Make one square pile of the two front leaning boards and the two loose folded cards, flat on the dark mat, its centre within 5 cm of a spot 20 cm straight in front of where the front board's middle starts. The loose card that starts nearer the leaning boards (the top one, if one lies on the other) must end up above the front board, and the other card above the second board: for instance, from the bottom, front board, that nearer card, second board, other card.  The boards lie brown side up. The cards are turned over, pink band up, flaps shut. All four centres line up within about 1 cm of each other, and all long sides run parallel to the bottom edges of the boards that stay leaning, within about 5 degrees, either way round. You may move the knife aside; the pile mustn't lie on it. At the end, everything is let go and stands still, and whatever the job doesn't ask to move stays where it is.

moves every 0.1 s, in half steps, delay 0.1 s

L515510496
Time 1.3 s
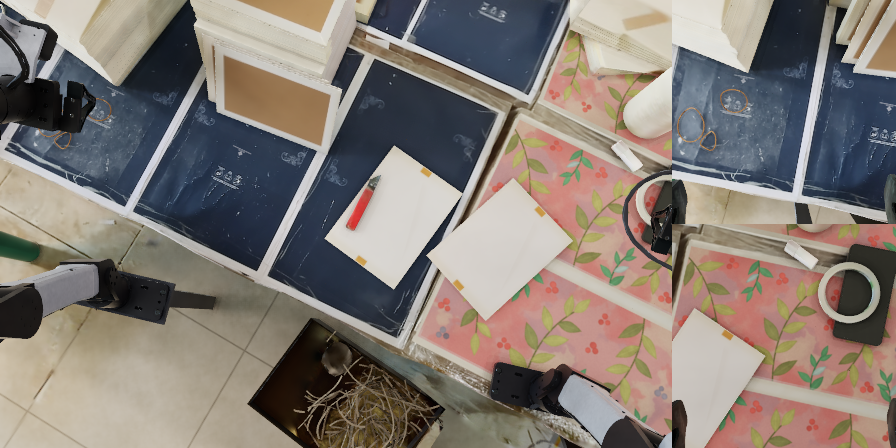C581 R622690278511589545597501475098 L395690325510589545598500478098

L531520493498502501500
L568542483498504501489
L595554475500502500489
L613566465498498501485
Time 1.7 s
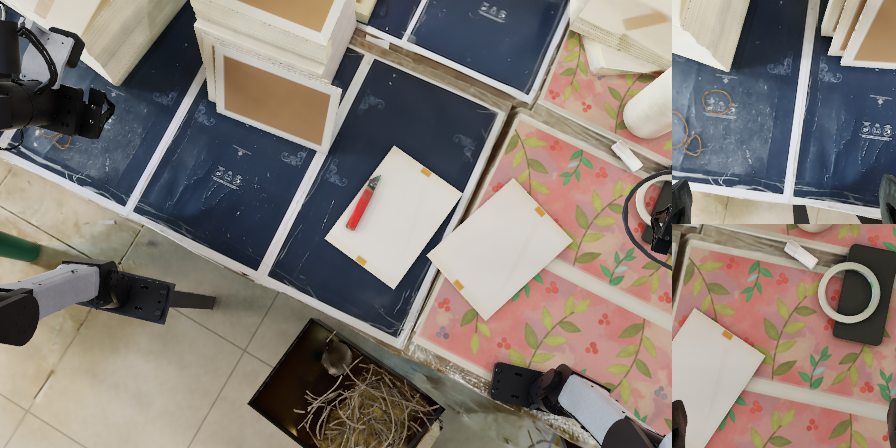C581 R622690278511589545597501475098 L407698323513590541595500469088

L617572464496494501490
L615578467496490501486
L614578469496488501490
L615582473494486502486
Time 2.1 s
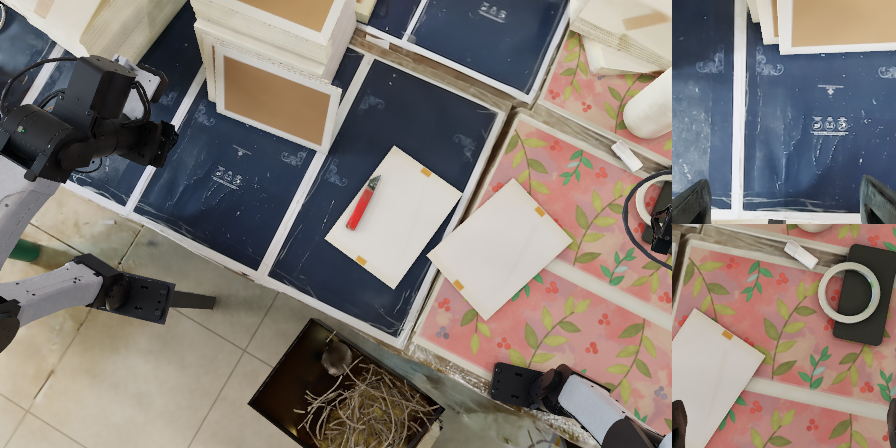C581 R622690278511589545597501475098 L430710316516591538592500461070

L618586474494486502491
L618584474494488502486
L617580473494490502490
L618576474496490501488
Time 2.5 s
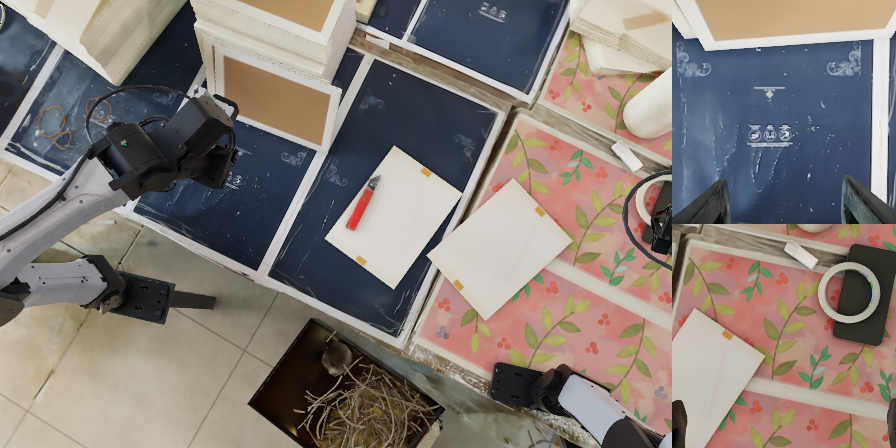C581 R622690278511589545597501475098 L450723311515593534591500459054

L619572474496492501493
L621560478500492500493
L630544483503492495500
L633534486504494493495
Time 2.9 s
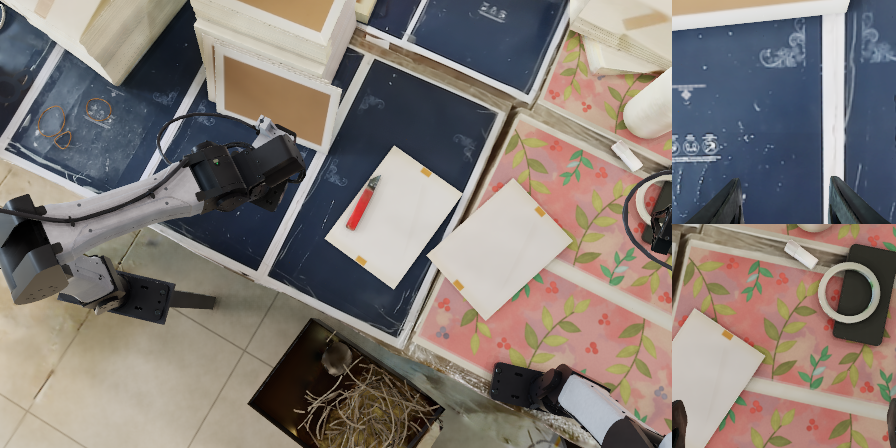C581 R622690278511589545597501475098 L472740304511595528590502457042

L633532486502494493500
L633534485502496493495
L635534484502496493500
L632536481502496493495
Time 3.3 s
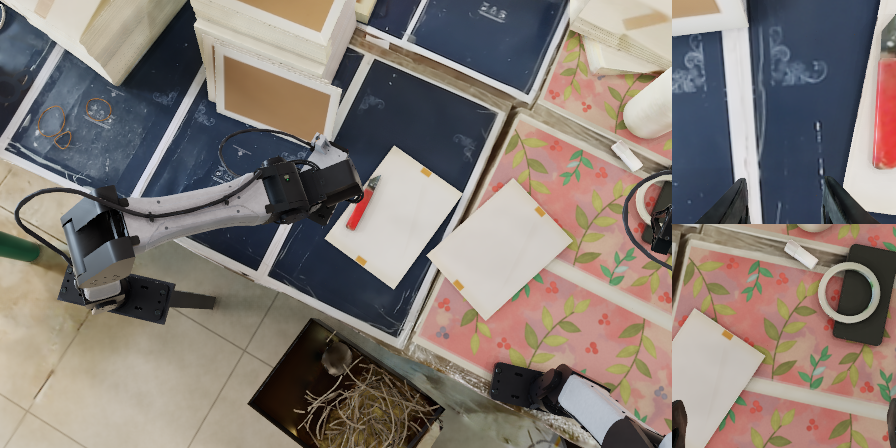C581 R622690278511589545597501475098 L493748300512596527589501455036

L629536479501496496500
L584522488
L546506499503494495500
L519490507505494494500
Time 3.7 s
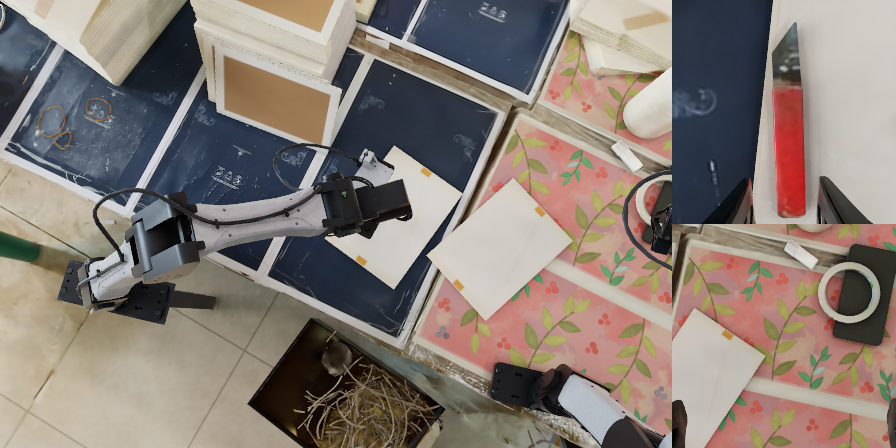C581 R622690278511589545597501475098 L507755296512596525589501454033

L515484510505494494500
L513486509505494494500
L511486509503496495500
L508492506
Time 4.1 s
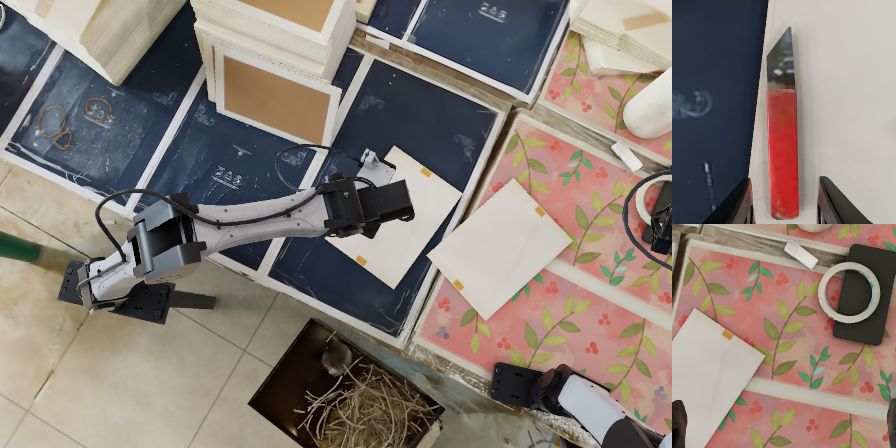C581 R622690278511589545597501475098 L508754296514596526589500455033

L506496505
hold
L499504502
L498504501
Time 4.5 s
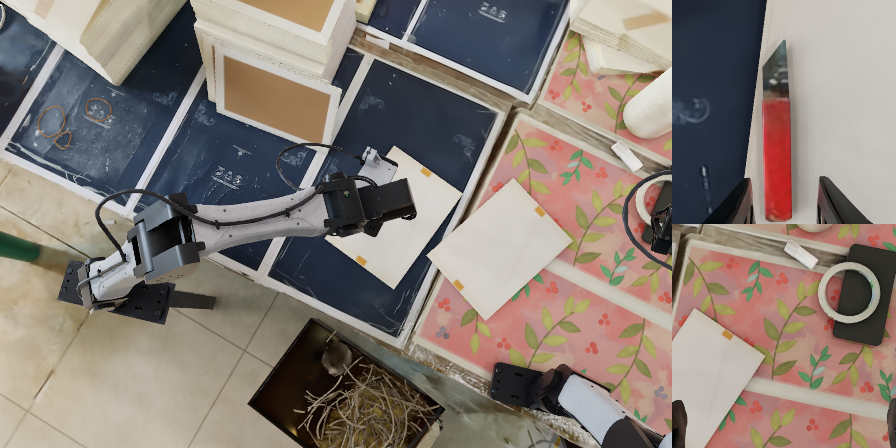C581 R622690278511589545597501475098 L510753297515595527590499456033

hold
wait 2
L498510501
L496520501
L496532501
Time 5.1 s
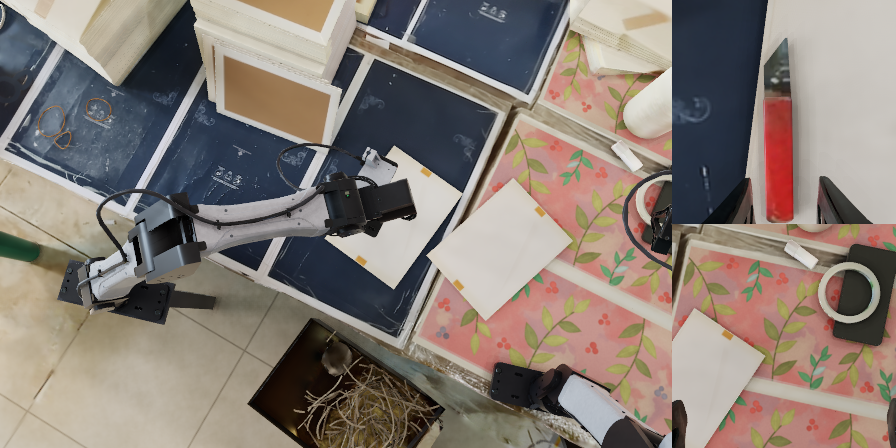C581 R622690278511589545597501475098 L510753297515595527590498456033

L489544499
L482550497500502506500
L482546497498502509500
L484540496500502506500
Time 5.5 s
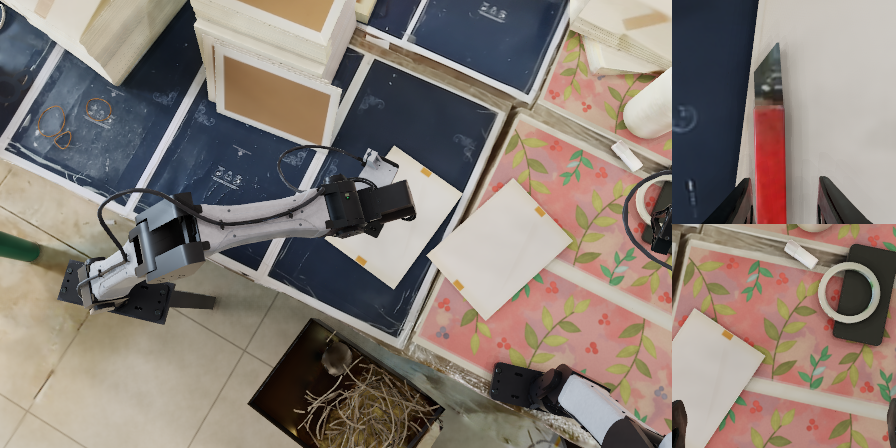C581 R622690278511589545597501475098 L511757297516595528590497456033

L487536498
L485536498
L484536496500502506500
L484534496498502507500
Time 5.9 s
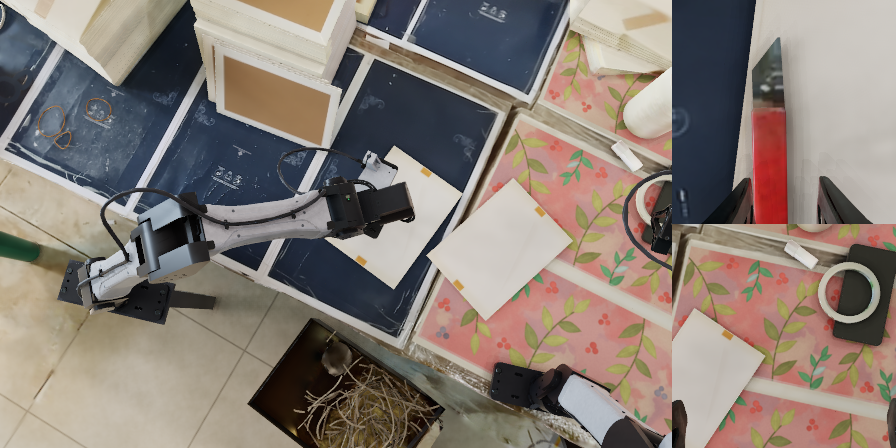C581 R622690278511589545597501475098 L511759297517595528590497456033

L484530496498502507500
L484526496500502506500
L486522496
L484522496
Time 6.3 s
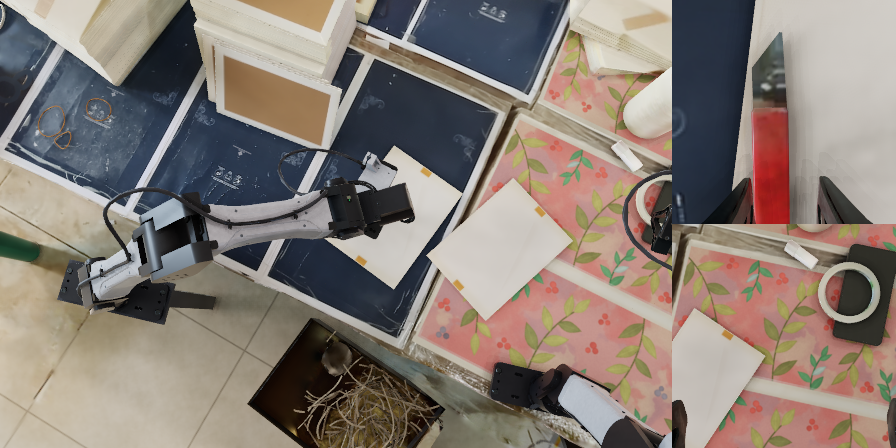C581 R622690278511589545597501475098 L511761297516595528590498456033

L485520498
L485520498
L489514497
L495508497
L498504499
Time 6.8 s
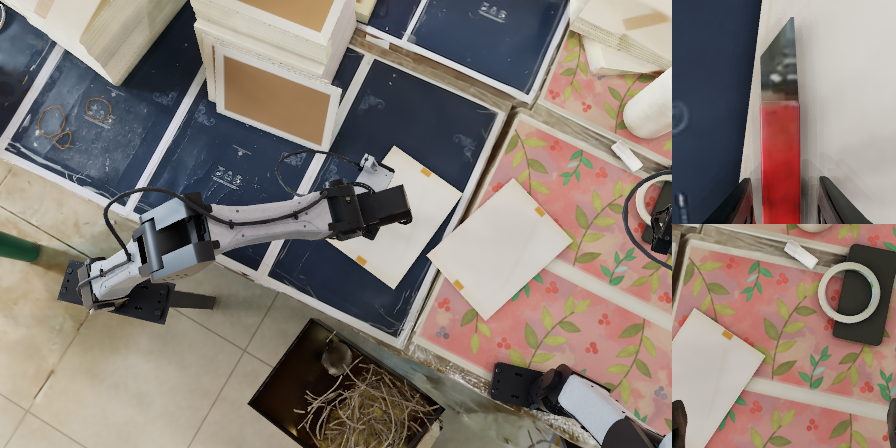C581 R622690278511589545597501475098 L509763297514595527590500456033

hold
hold
L500500500500500500468
L500500500500500500468
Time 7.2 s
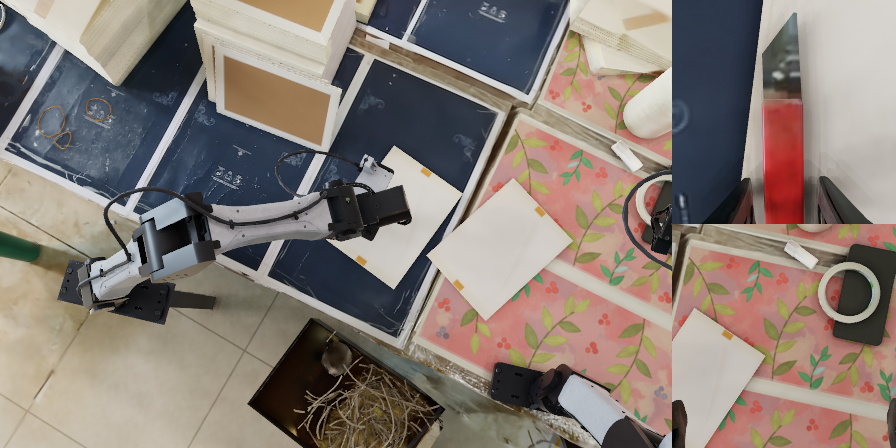C581 R622690278511589545597501475098 L509763297514595527590500456025

L500500500500500500483
L500500500500500500483
L500500500500500500483
L500490500
L500480500
L496454501
L495430504
L468422511
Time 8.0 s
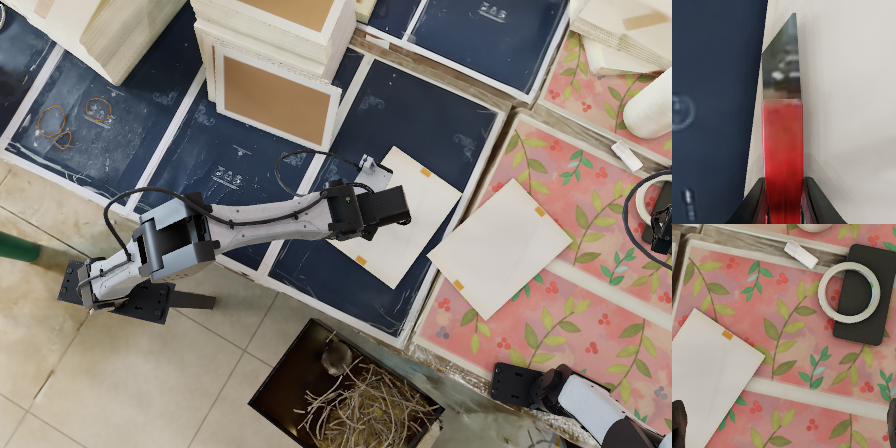C581 R622690278511589545597501475098 L506763296509596527589504455018

L445416520502502487490
L403424530502502487490
L376438540501502487490
L361458538500502492490
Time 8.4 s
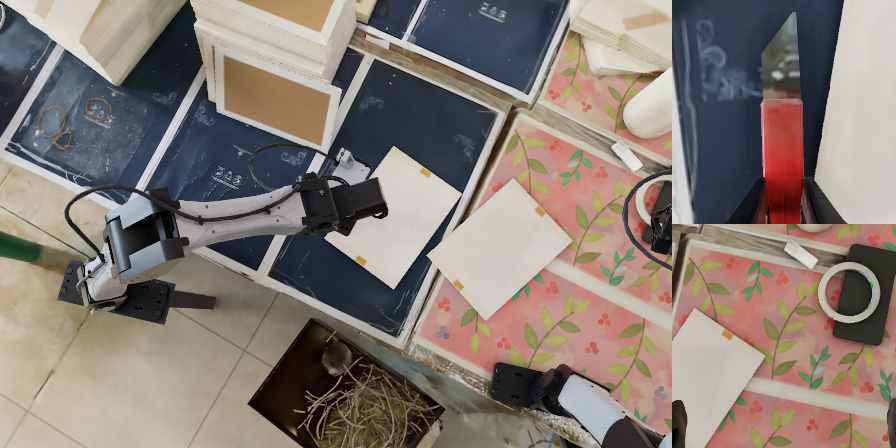C581 R622690278511589545597501475098 L491757300511595528590503456018

L358470533498506492490
L360474528498508492490
L364474527500510492490
L366474526500510492490
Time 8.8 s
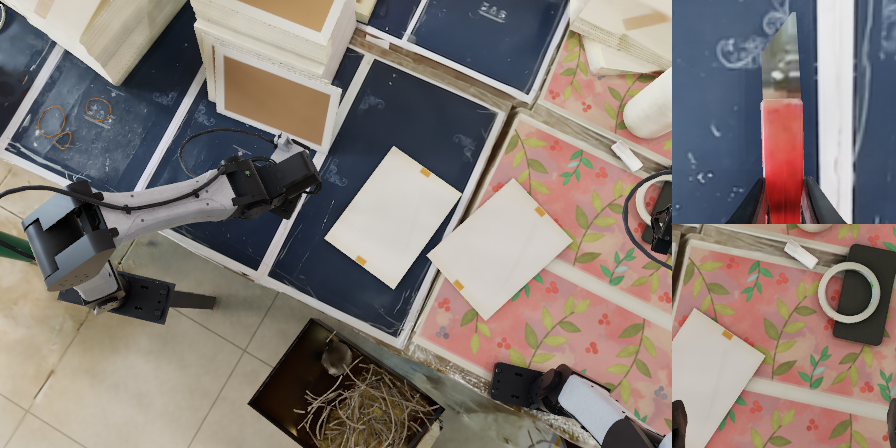C581 R622690278511589545597501475098 L467756306510596528590503457018

L366478526500510492490
L367480528500512492490
L367482528500514492490
R493514504499500502500 L368482528502516493490
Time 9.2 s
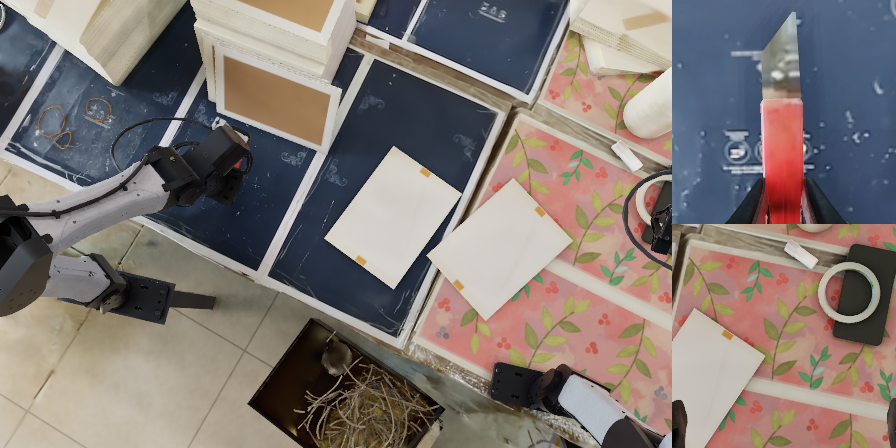C581 R622690278511589545597501475098 L438756312509596527591503459018

R484528509497502503500 L370484527502518493490
R464566521494504508500 L372486525502520493490
R446592528493508510500 L372488525502522493490
R434614530490512515500 L383494519502524493490
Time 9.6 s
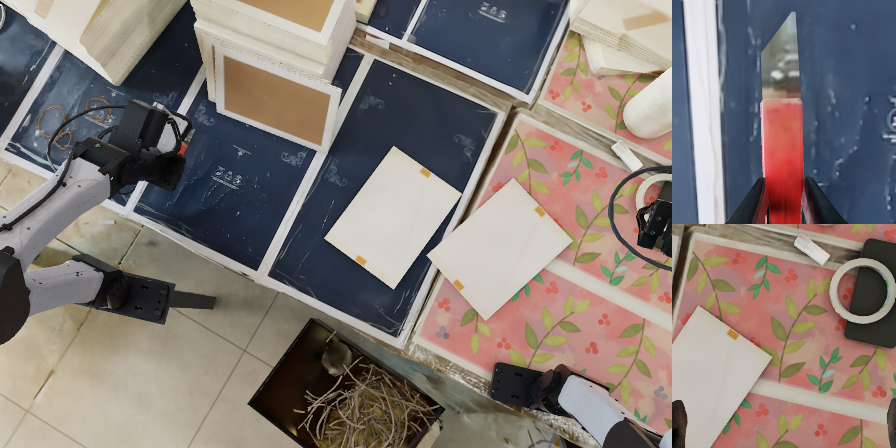C581 R617700282506590542597504477098 L411755318508596527592503461018

R429620529490518515500 L395498518502526493490
R429620529488520516500 L442518508504526491490
R428620531488522516500 L480538504502524491490
R422610539484522515500 L508544500502520491490
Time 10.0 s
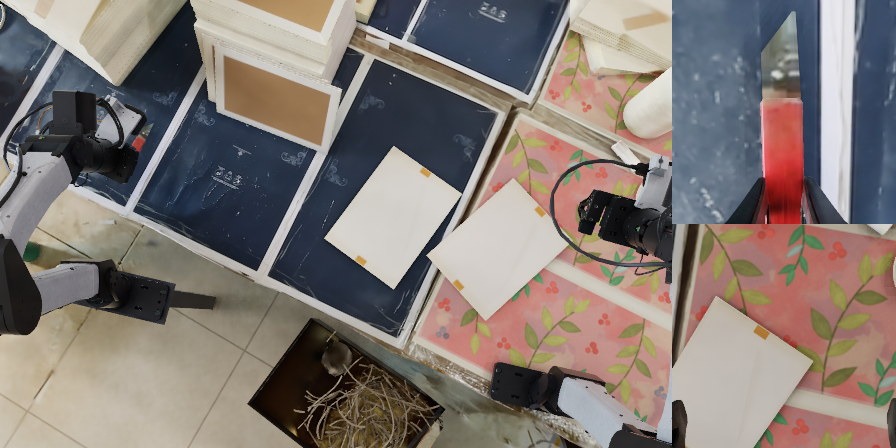C581 R606718287502593538596509474098 L396758321509596527590503456018

R414600541480524516500 L512538497502512491490
R400568552479526514500 L512518497502506491490
R392544558479528512500 L510502499502504491490
R382518574482530509500 L510498497500502492515
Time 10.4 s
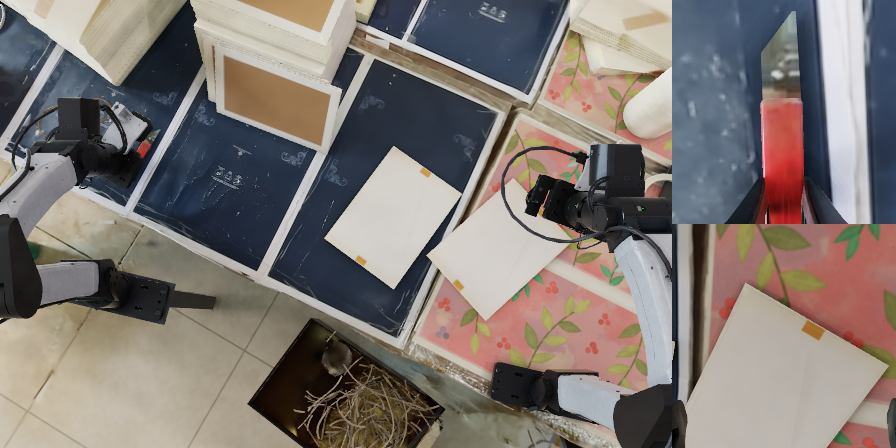C581 R587736295496597522593512466098 L396764321511596527587503451019

R380504582483532507500 L510498497500502492515
R382520580485532504500 L507484494500502492512
R385538579484532503500 L504466493502500491500
R391562571483532499500 L500428492504498493500
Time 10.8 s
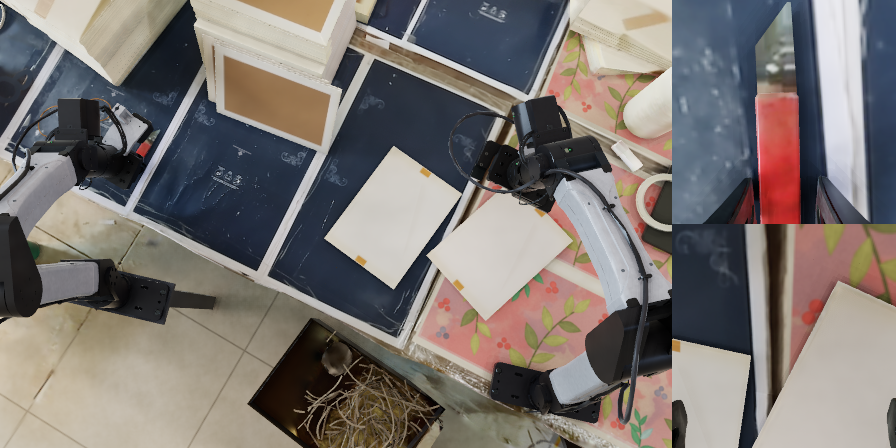C581 R566741308495599511589509455098 L396765318513597523587500451032

R395576568484530494500 L497390503512496492500
R410580557486528494500 L500352529523492493516
R425580551490524495500 L501332546527488494516
R458566533497518497500 L503326547527482492521
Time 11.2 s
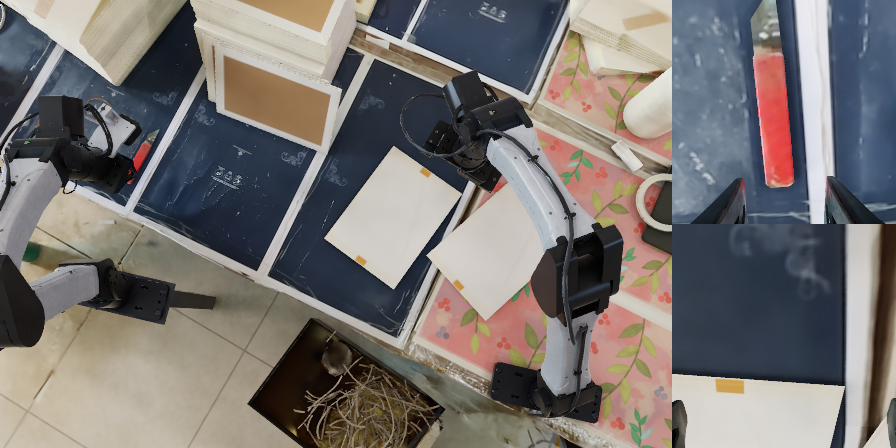C581 R550756318499600499584501445098 L395748316513596523588500453047

R481556520501512498500 L504328543524478491514
R493540510503508497500 L504328536524476491519
R497540503501506498500 L503328532524474491513
R501538496496504495500 L504326530524474491519
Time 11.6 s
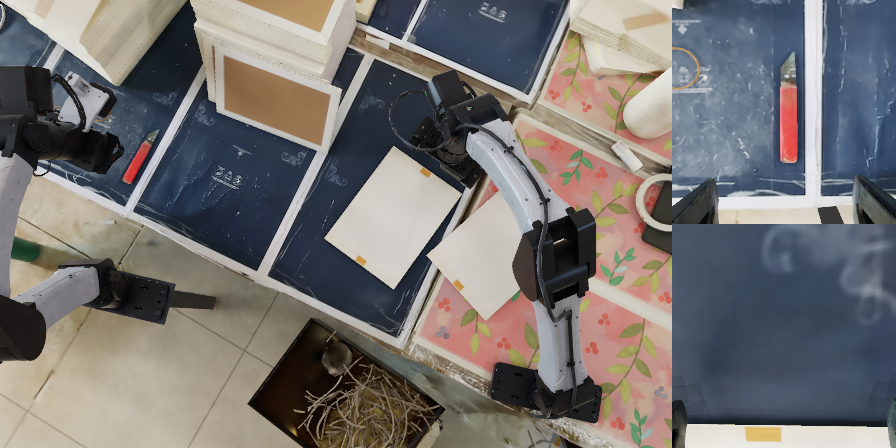C581 R548763321498600501581502441098 L395724320512594531592500461072

R502530491496502495500 L504328528523474493513
R500520494 L501334527521474494519
R499512496 L503340524517474493513
R499512496 L503388516515480494507
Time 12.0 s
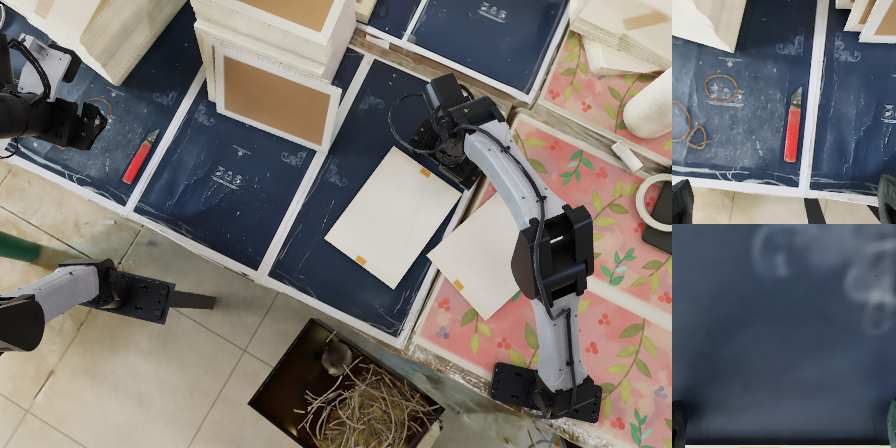C581 R548765320499600500581501441098 L395701323511592539596501471094

R499512496 L503436512513486496500
R499512496 L504474499505492496500
R499512496 L505480496503496497500
R501510496 L505478496506496498500
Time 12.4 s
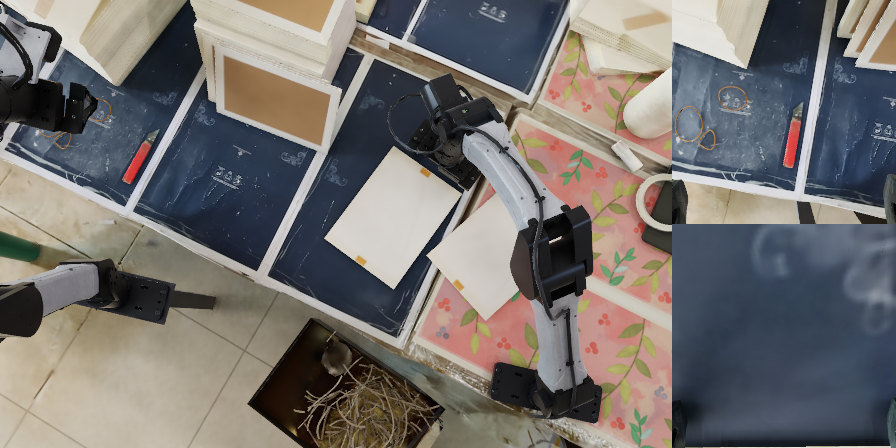C581 R548765320500600500581500441098 L395693325510590542597500477097

R501510496 L505474496508498498500
R501510496 L503478497506498498500
R501510496 L501484496
R499510496 L501490496
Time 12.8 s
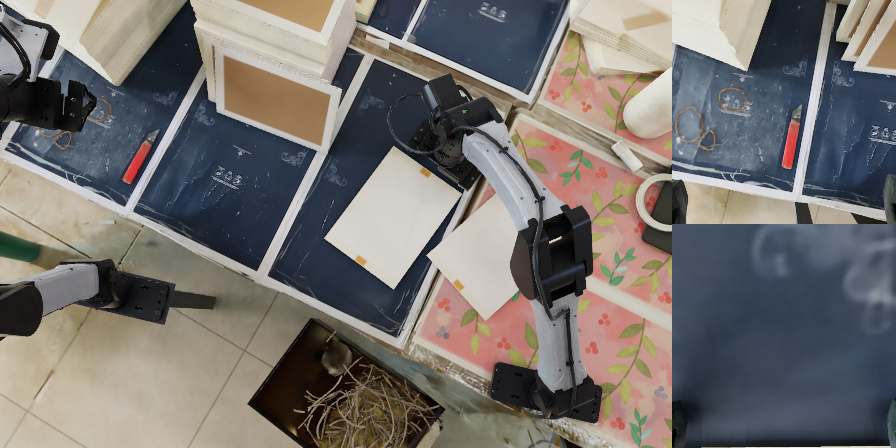C581 R548765320500600500581500441098 L395691326510589544597500478097

R499510496 L501496498
R501510496 L501496498
R501510496 L501496498
R501510496
R499510496
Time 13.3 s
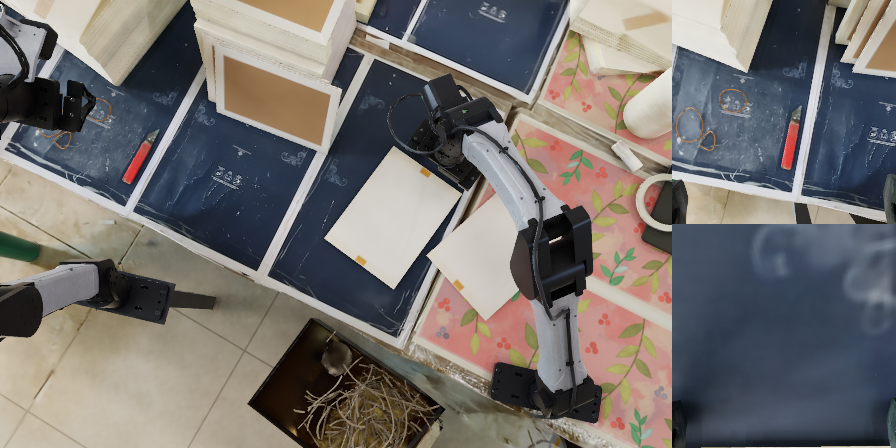C581 R548765320500600500581500441098 L395690325510589544598500478097

R501510496
R501510496
R497510490
R494510487
R485508475
R473506464
R455504451494500502500
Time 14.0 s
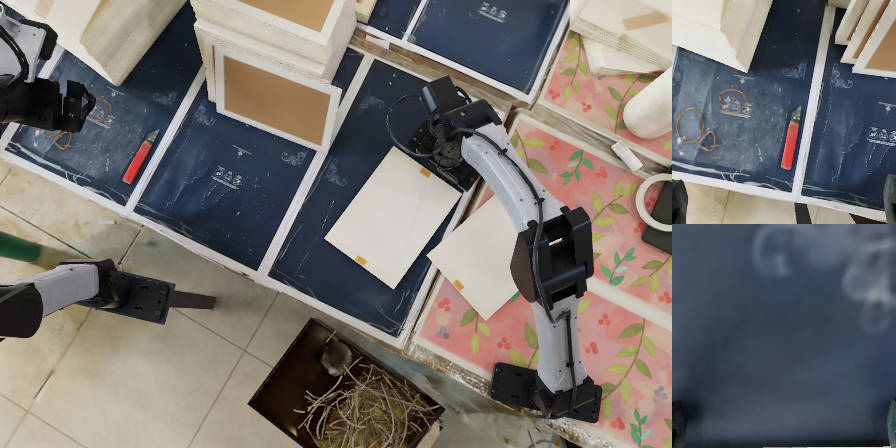C581 R548765320502600503581500441098 L395690325510589544598500478097

R439502441492500502500
R427506436491500505500
R425504436493500504500
R431508433493504504500
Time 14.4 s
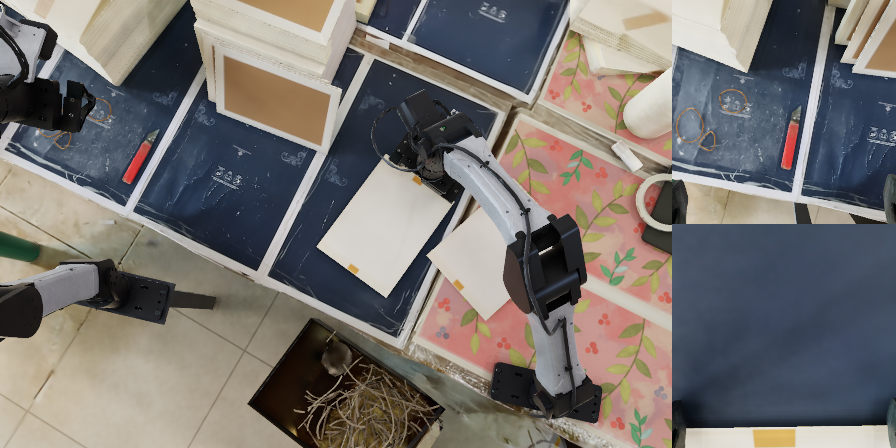C581 R538765313502600503581500441098 L395690325510589544598500478097

R436510429493506504500
R450514419491518505500
R462510411489528505500
R470508409487534506500
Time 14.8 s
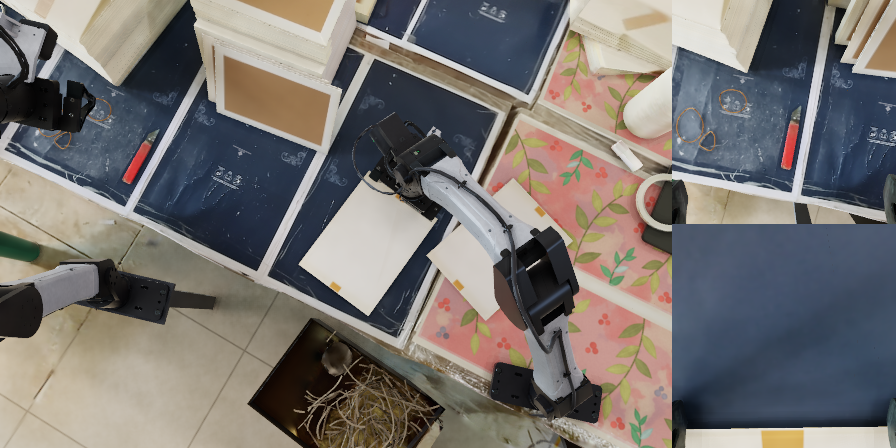C581 R530765304504600505578500438098 L395690325510589544598500478097

R474512416488536508500
R480510437490528507500
R473510429490534509500
R476512424488536508500
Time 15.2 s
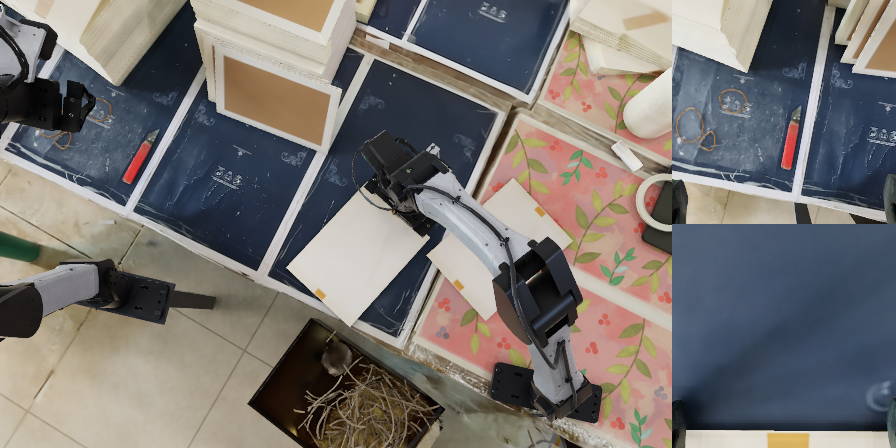C581 R529765297503600506571502430098 L395690325510589544598500478097

R474510439487526506500
R483510455487518506500
R485504461487516506500
R485502461489514505500
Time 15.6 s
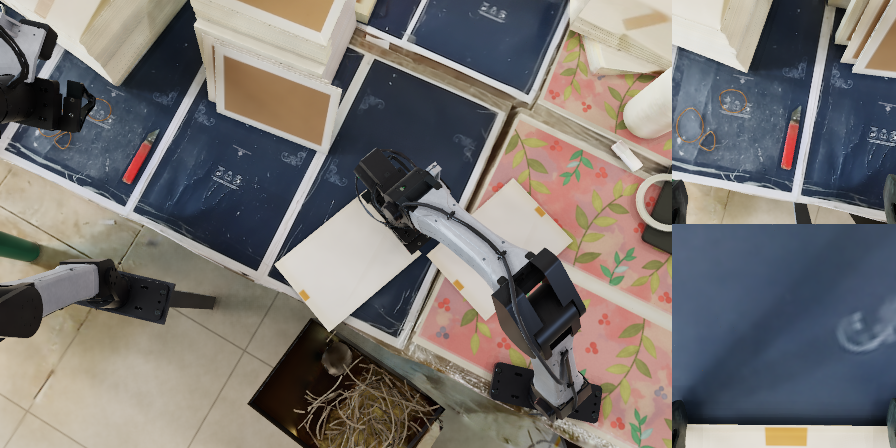C581 R526765292503600505563502423098 L395690325510589544598500478097

R483502457489512505500
R481498457489512505500
R483490461491512505500
R487486468492510507500
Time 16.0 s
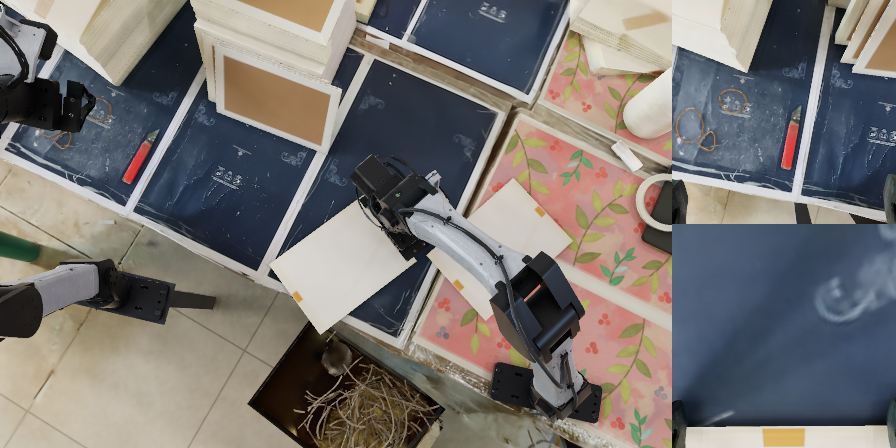C581 R525765289503600503559500419098 L395690325510589544598500478097

R489486476493506506500
R491484482493504506500
R491486484495500506500
R492486486495498506500
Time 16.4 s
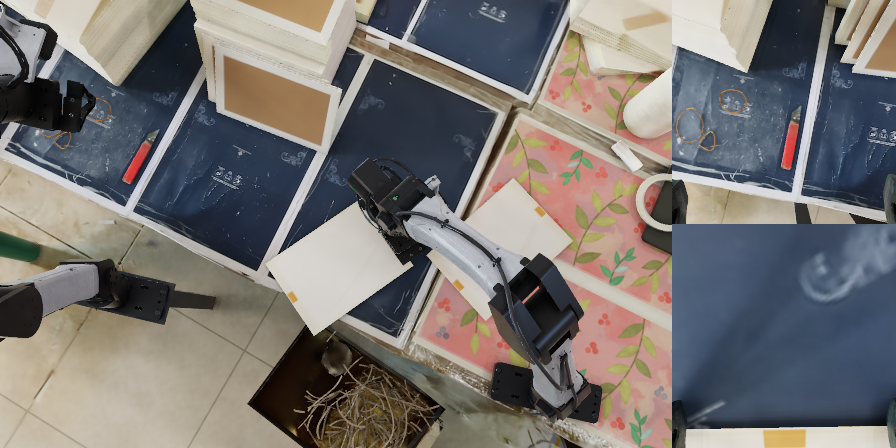C581 R524765288503600502556500417098 L395690325510589544598500478097

R500500500500500500500
hold
hold
R501500496
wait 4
R504496501
R507494504
R515482510
R523468516
R523444516
R519422524
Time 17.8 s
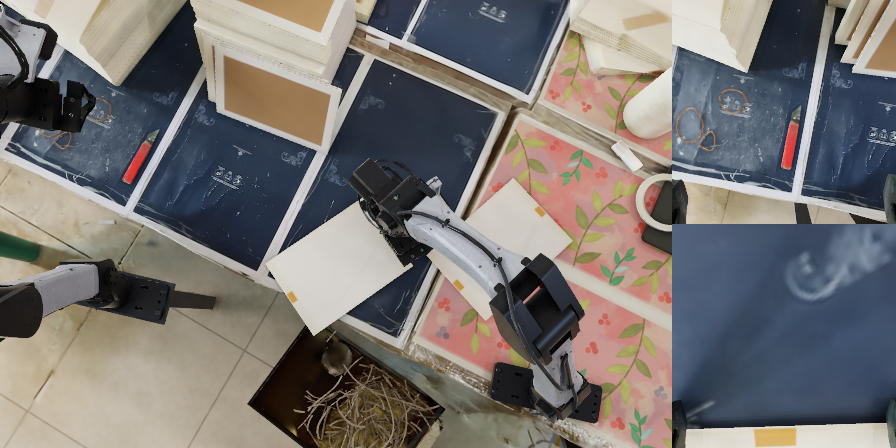C581 R527764286505600497556495417098 L395690325510589544598500478097

R495420533510490507500
R472422541516480512500
R450418537516454512500
R435414533516432512500
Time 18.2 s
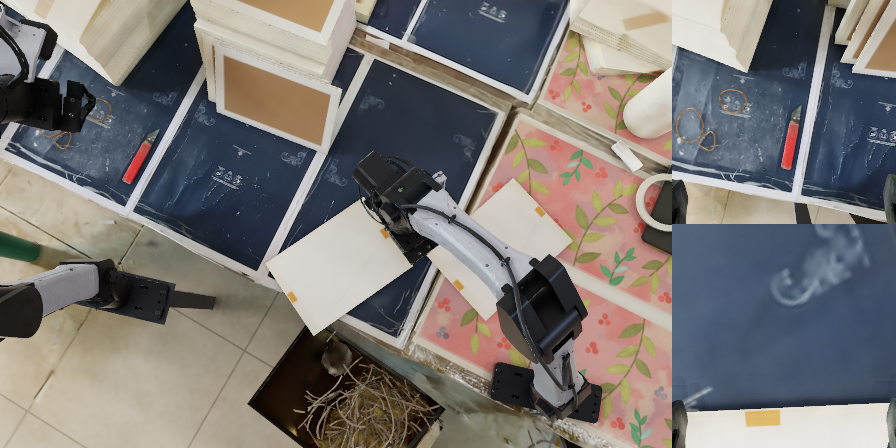C581 R527757287506600497562494421098 L395690325510589544598500478097

R413420529518410511500
R407440523514398506500
R408468520513394501500
R409482522513392501500
